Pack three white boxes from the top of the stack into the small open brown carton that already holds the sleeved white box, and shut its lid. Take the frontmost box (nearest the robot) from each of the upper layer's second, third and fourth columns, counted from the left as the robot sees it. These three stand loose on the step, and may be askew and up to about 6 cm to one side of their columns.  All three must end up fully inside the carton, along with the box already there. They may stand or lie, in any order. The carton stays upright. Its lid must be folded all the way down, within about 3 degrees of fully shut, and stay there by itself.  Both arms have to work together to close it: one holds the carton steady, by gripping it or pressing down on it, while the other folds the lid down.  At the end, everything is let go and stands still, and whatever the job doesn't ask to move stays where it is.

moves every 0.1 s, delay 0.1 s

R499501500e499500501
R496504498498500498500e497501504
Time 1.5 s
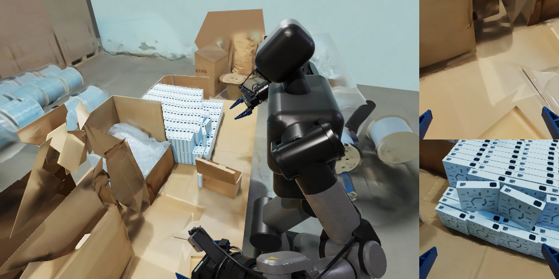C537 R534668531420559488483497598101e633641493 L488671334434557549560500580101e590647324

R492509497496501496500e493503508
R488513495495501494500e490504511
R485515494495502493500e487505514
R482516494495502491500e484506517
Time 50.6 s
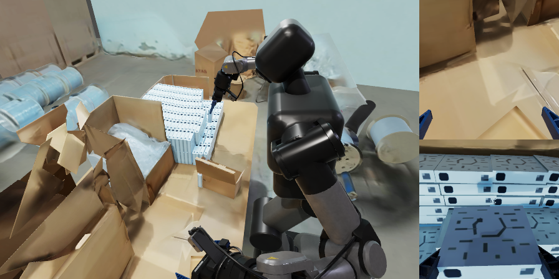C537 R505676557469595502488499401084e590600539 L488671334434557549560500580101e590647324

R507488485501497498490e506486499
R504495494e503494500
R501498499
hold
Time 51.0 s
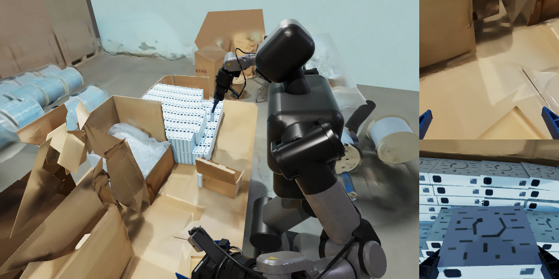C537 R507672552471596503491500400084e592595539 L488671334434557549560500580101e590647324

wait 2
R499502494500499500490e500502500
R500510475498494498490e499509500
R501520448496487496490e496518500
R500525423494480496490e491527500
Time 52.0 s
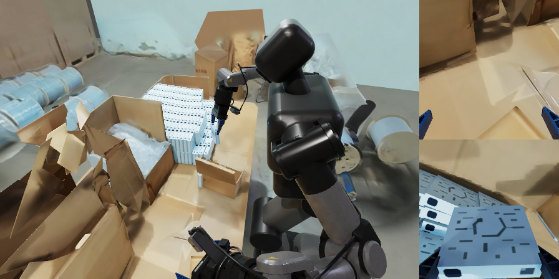C537 R510684507482597484534491406084e585609538 L488671334434557549560500580101e590647324

R516493396499462505490e461527489
R520488410500464507490e461522488
R520487429501470508490e465516488
R517488449501477507490e471510489
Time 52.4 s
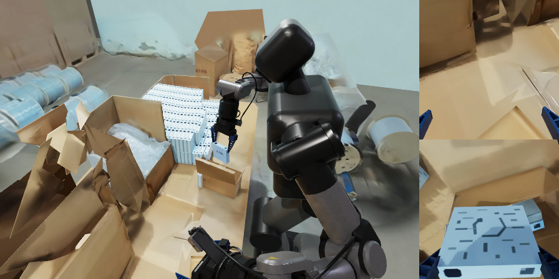C537 R517682468485596476575495434084e571619534 L488671334434557549560500580101e590647324

R511492470501486505490e481505493
R504496488501494502490e491502497
R500499497
hold
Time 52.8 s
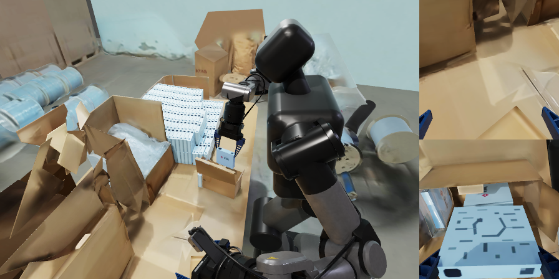C537 R521679458485596475586500448084e565621532 L488671334434557549560500580101e590647324

hold
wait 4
R499503499500498500490
R497506499500496500490
R496510500499495500490e498489504
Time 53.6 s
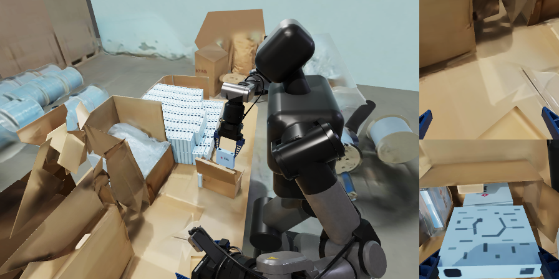C537 R521679457485596475586500450084e564622531 L488671334434557549560500580101e590647324

R497512500499495500490e498485505
R499514504
R499514502
R499514501
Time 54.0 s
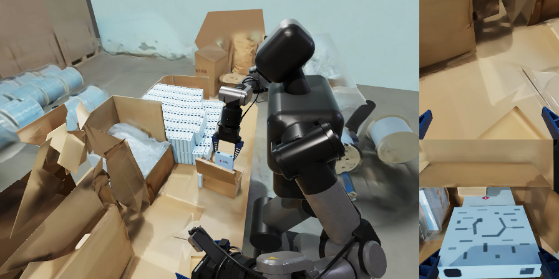C537 R520684457487595473590499455084e564619532 L488671334434557549560500580101e590647324

R500515499e498494501
R500515499e497492502
R499515503
R500515502
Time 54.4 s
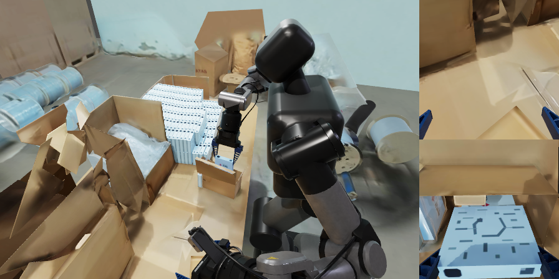C537 R519690457487595473590499455084e563619532 L488671334434557549560500580101e590647324

R501515500
R501513499
R500513499
R500514500e499501499
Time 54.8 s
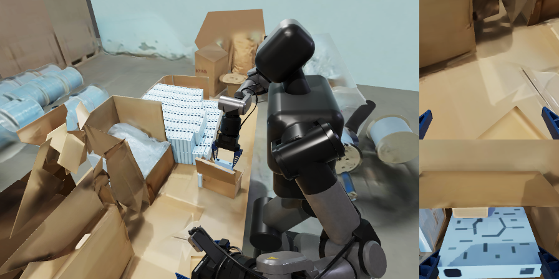C537 R519696457487596473589500455084e564621532 L488671334434557549560500580101e590647324

R501515500e499501499
R500513502
R500512501
R501511499
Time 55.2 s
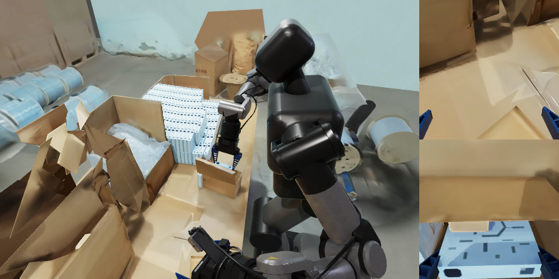C537 R519701457487596473589500455084e564622531 L488671334434557549560500580101e590647324

R501509499
R500508499
R500508500
R500508500
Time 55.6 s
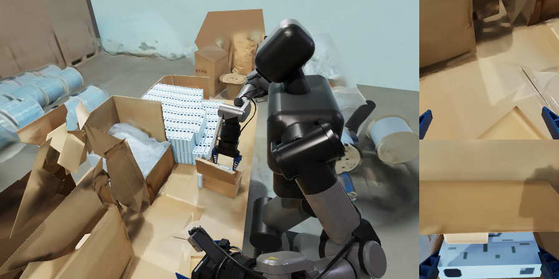C537 R519705457487596473589500455084e564624530 L488671334434557549560500580101e590647324

R500507500
R500506499
R500506499
R500505500
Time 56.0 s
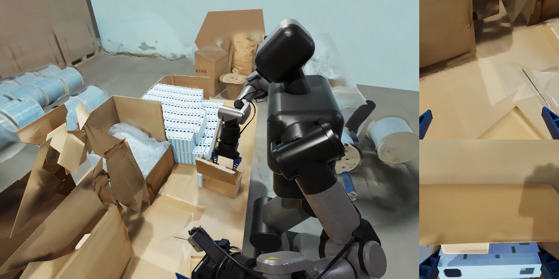C537 R519707457487596473589500455084e564625530 L488671334434557549560500580101e590647324

R500505500
R500505500
R501504499
R500504499
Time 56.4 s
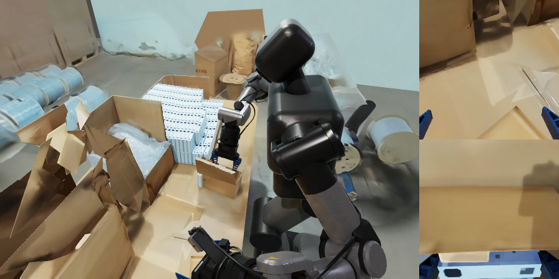C537 R519709457487596473589499455084e565626530 L488671334434557549560500580101e590647324

R500504499
R500504500
R500504500
R500504500
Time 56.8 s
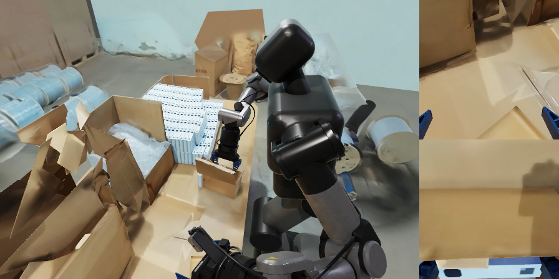C537 R519710457487596473589499455084e565627529 L488671334434557549560500580101e590647324

R500504500
R500504500
R500504499
R500502499
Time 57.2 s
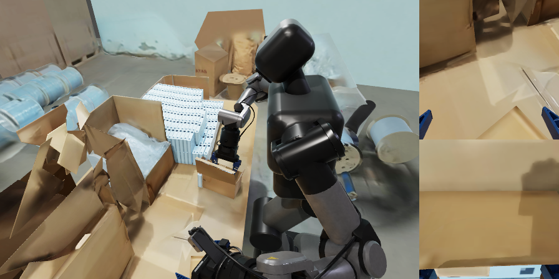C537 R519712457487596473589499455084e565627529 L488671334434557549560500580101e590647324

hold
hold
hold
R500500500500500501518
R500500500500500501518
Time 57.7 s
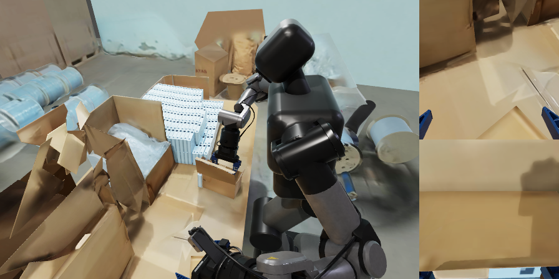C537 R519712457487596473589500455084e565628529 L488671334434557549560500580101e590647324

R501500500500500500516
hold
hold
hold
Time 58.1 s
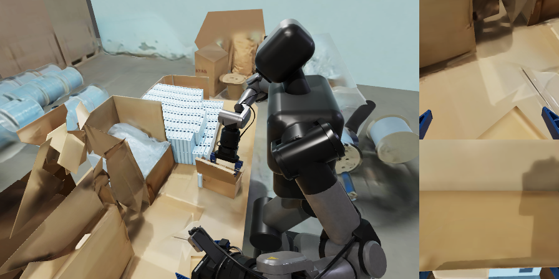C537 R519712457487595473589500455100e565628529 L488671334434557549560500580101e590647324

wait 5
R500494501 L500500500500500500460
R500488503500501500500 L500500500500500500460
R497485504 L500500500500500500460e508486490
R497485504500501501500 L500500500500500500460e511482488
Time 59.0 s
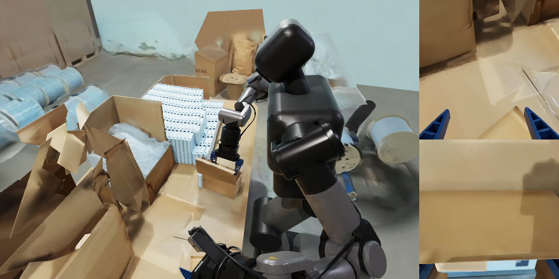C537 R520710458487596473589499455100e566626530 L488670334434557549560500580063e590646324

R498485503 L503502500500500499460
R497487505499501501500 L501501500500500499460
R495489508 L500500501500500500475
R494490509 L500500501500500500493e505489493
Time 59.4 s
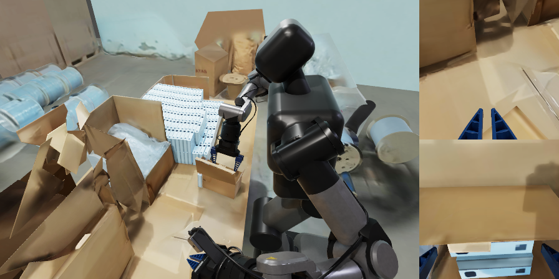C537 R519705460486595473588499453100e566622532 L488670333434557549559499580004e593642321

R494491507500501501500 Le506487492
R495493505 L502502500
R495496505
R495497506
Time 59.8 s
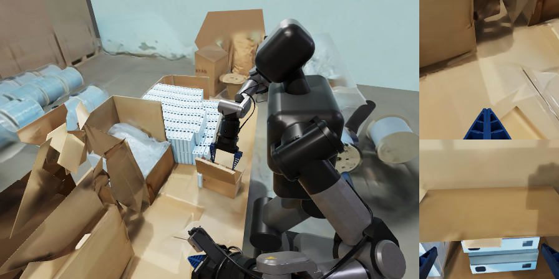C537 R518702463486595473588499452100e567619533 L488671334434557549559499581000e594639320

R494498507
R494499507
R494499506 Le502494496
R495499506 Le502494496
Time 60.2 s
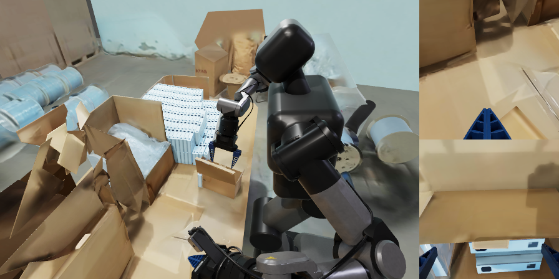C537 R517702465486595473588499453100e568618534 L488670334434557549559499580000e594639319

R495498505
R495499505
R495499504
R496499504
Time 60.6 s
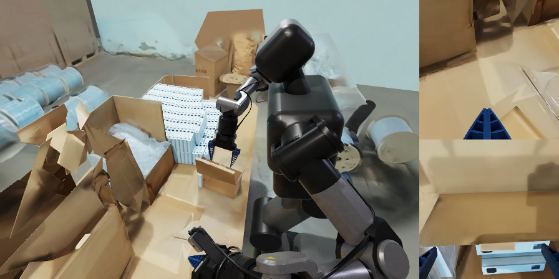C537 R516701467486595473588500453100e568617534 L488671334434557549559499580000e595637319

R496499504
R496500502
R497502501
R498502500
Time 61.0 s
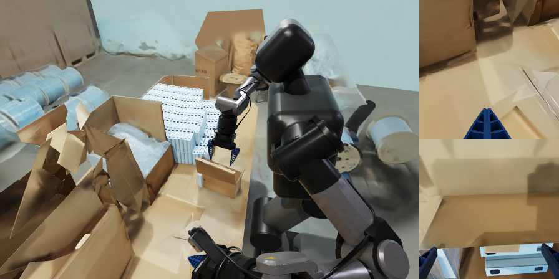C537 R515701468486595473588500452100e568616534 L488671334434557549559499580000e595637319

R498503499
R499504499
R499504499
R499504499
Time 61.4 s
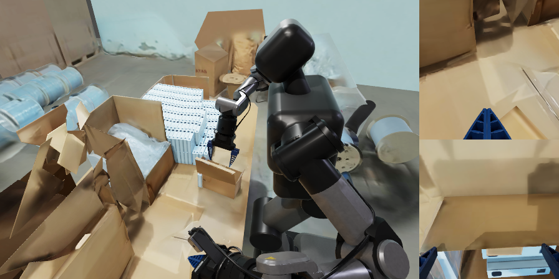C537 R515702468485595473588500452100e568617534 L488671334434557549559499580000e595637319

R499504499
R499504499
R499503499
R500503499
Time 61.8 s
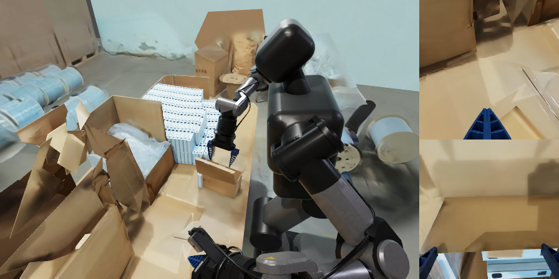C537 R515703468485595473588500452100e568617534 L488671334434557549559499580000e594638319

R500503498
R500503498
R500503498
R500503498
R500503498
R500503498
R500503498
R500503499
R500503499
R500503498
R500503498 L499501504500501500500e498501500
R500503499 L497505514501504500500e494505500
R500503499 L494510529502509501500e488510500
R500503498 L492515544503513501500e482514501
R500503498 L491518557503516501500e477517501
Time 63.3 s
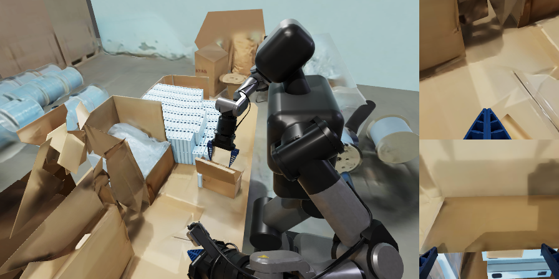C537 R515703468485595473588500452100e568617534 L487674342438556556566498575000e591640319

R500503499 L493518569503519502500e472519503
R500503499 L497516578503522503500e469520505
R500503498 L502514584503525504500e465520506
R500503498 L508512587502527505500e462519507
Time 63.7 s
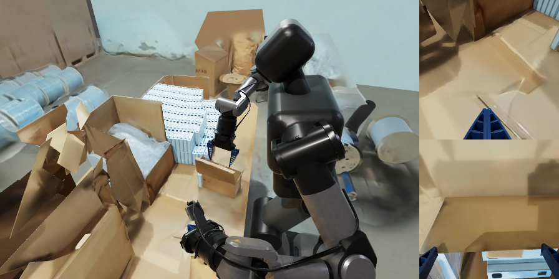C537 R515703468485595473588500452100e568617534 L485681370455551573584498554000e580647320

R500503499 L516510587501528505500e460517509
R500503499 L523508584500529506500e460515510
R500503498 L529506578499529508500e461512511
R500503498 L534506569499528509500e463509511
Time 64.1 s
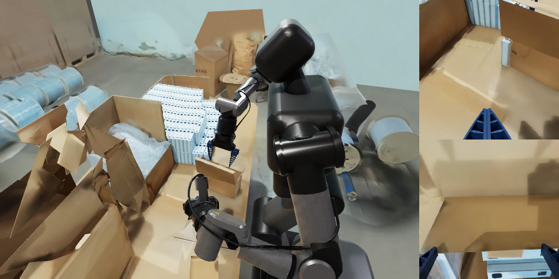C537 R515703468485595473588500452100e568617534 L491685400479549585598504522000e567654323

R500503499 L536506559498527509500e466507511
R500503499 L535507548497524508500e469505511
R500503498 L533506538498521507500e473503510
R500503498 L528506527498517506500e479501508
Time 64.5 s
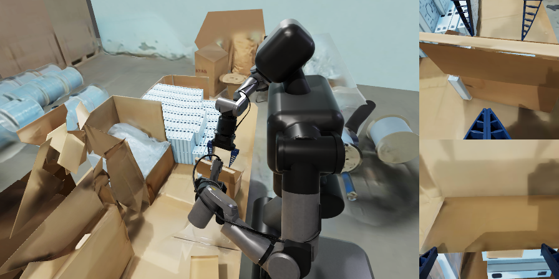C537 R515703468485595473588500452100e568617534 L507688427509550586597517481000e552657328

R500503499 L521505518498513505500e484500506
R500503499 L512503510499508504500e490500504
R500503498 L504502504499503502500e496500501
R500503498
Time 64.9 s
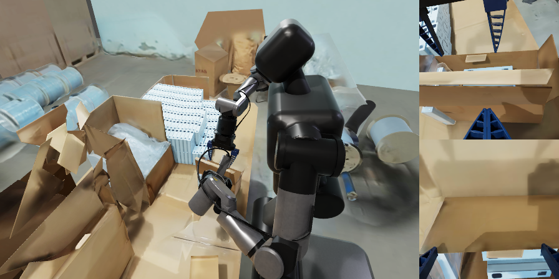C537 R515703468485595473588500452100e568617534 L514690433519553583591522466000e547657330

R500503499
R500503499
R500503498
R500503498
R500503499
R500503499
R500503498
R500503498
R500503499
R500503499
R500503498
R500503498
R500503499 L503498505
R500503499 L505497510
R500503498 L507495514
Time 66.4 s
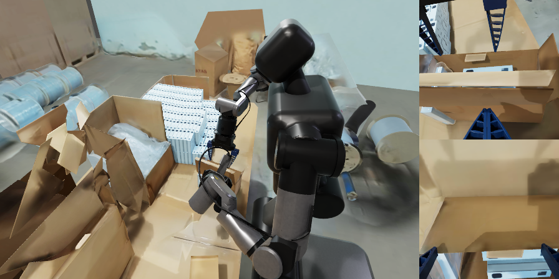C537 R515703468485595473588500452100e568617534 L515690434519554582591522465000e546657330

R500503498 L505497509
R500503499 L505498509
R500503499 L506499511
R500503498 L507497514
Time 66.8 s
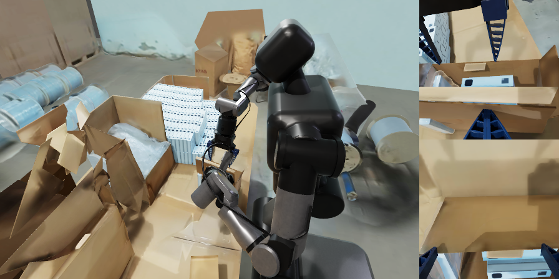C537 R515703468485595473588500452100e568617534 L517689438518554582591522465000e546658333

R500503498 L507499514
R500503499 L507501514
R500503499 L508503514
R500503498 L507505513
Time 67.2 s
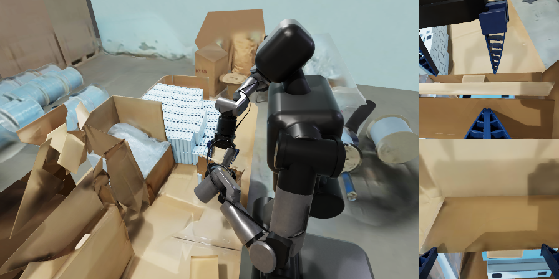C537 R515703468485595473588500452100e568617534 L519689444518553582591522465000e546660336

R500503498 L506507512e499502506
R500503499 L506507511
R500503499 L506509510
R500503498 L505509509
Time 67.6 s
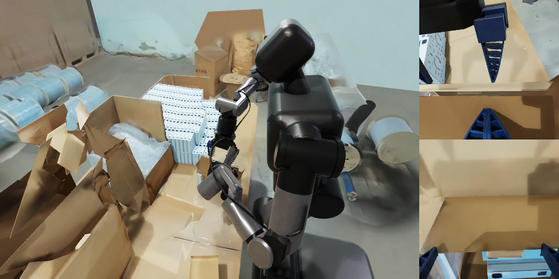C537 R515703468485595473588500452100e568617534 L521691448518553583591522465000e546661338

R500503498 L504509508
R500503499 L504508506
R500503499 L503508505
R500503498 L503508504
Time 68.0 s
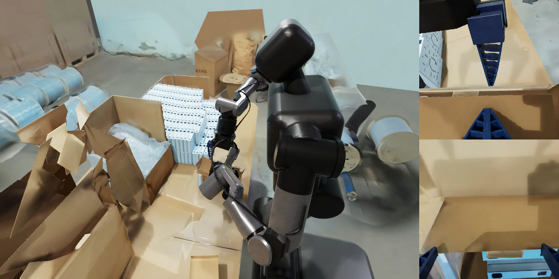C537 R515703468485595473588500452100e568617534 L523695451519553583591522465000e547662341

R500503498 L503508503
R500503499 L503507502
R500503499 L502507502
R500503498 L502506502
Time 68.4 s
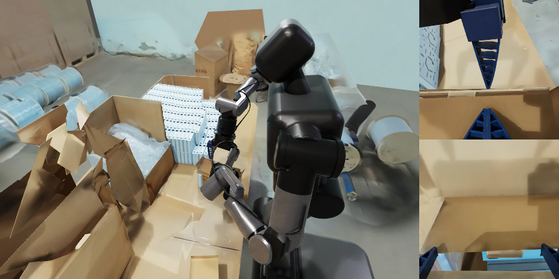C537 R515703468485595473588500452100e568617534 L523697452519553583591522465000e548663342

R500503498 L502505502
R500503499 L501505501
R500503499 L501505501
R500503498 L501505501
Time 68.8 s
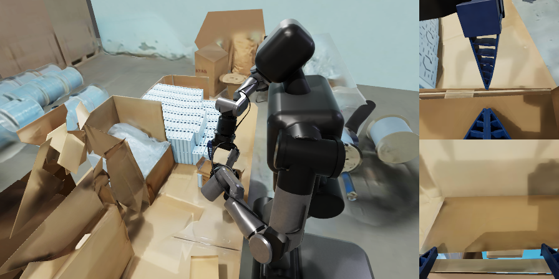C537 R515703468485595473588500452100e568617534 L524699453518553583591522465000e548663342

R500503498 L502505501
R500503499 L502505500
R500503499 L502504500
R500503498 L502504501
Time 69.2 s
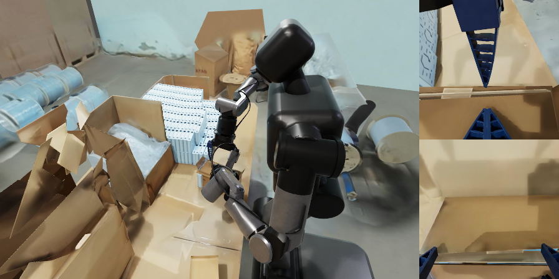C537 R515703468485595473588500452100e568617534 L524701453518553583591522465000e548663343

R500503498 L502504501
R500503499 L502504501
R500503499 L502504501
R500503498 L502505500
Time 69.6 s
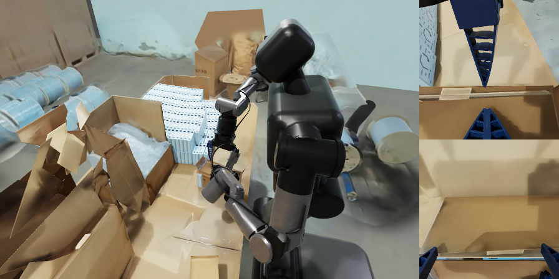C537 R515703468485595473588500452100e568617534 L524702454518553583591523465000e549663343

R500503499 L501506500
R500503499 L502506499
R500503499 L502506498
R500503498 L502506498
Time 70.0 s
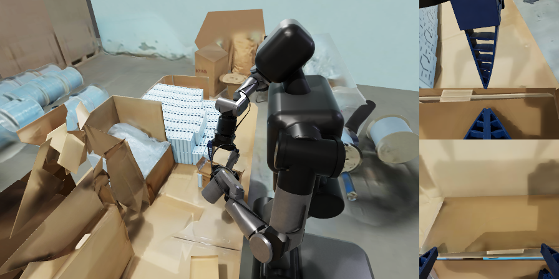C537 R515703468485595473588500452100e568617534 L524702454518552583591523466000e549663343

R500503498 L502505498
R500503499 L502505498
R500503499 L502505498
R500503498 L502505498
R500503498 L502505498
R500503498 L502505498
R500503498 L502505498
R500503498 L502505498
R500503498 L502505498
R500503498 L502506498
R500503498 L502506498
R500498498 L501500497499500499540
R500494498 L500494495499500499540
R500490499 L501490494499501500540
R498488500 L499488495499500500540
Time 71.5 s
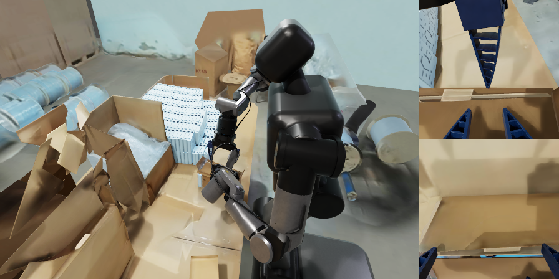C537 R515702468486595473588499452100e568616534 L524700453519553583591522466036e548663343

R498487500 L497486496500500500540
R498487500 L497485496500500500540
R498488500 L498485497500500500527
R498488500 L499486497500500501513
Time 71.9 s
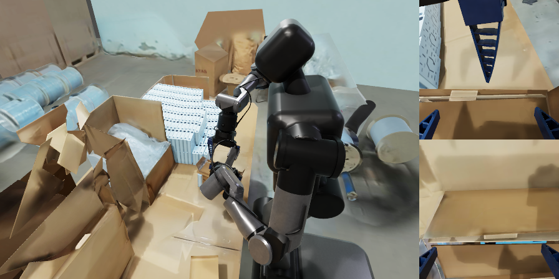C537 R515697468486595473588499452100e568614535 L523695452519553583591521466092e547662341

R498488501 L497488494
R498488502 L495489491
R499488502 L495489491
R499487502 L495489491
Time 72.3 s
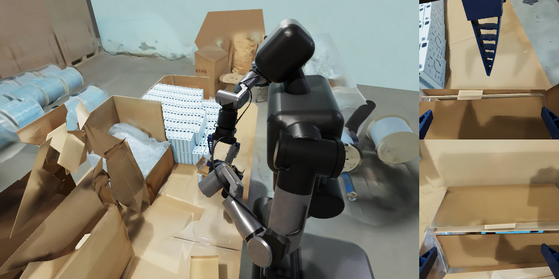C537 R516693468486595473588499452100e568611536 L522690449518553583591522466100e546661339

R499487502 L495489491
R499488502 L495489490
R499488502 L496489490
R499488502 L496490491
